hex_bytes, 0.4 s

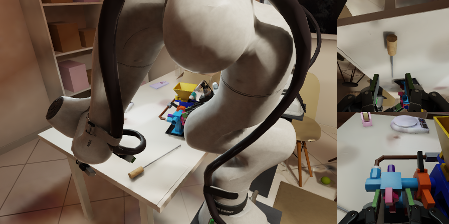R 85 508 926, -80 50 33, 36 -3 93, 41. L -155 527 624, 40 82 41, -73 1 68, 44. Camera 642, 0 48 88, 100 1 0

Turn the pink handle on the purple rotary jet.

8207D549C80A7F88002E98008008008008008007CA
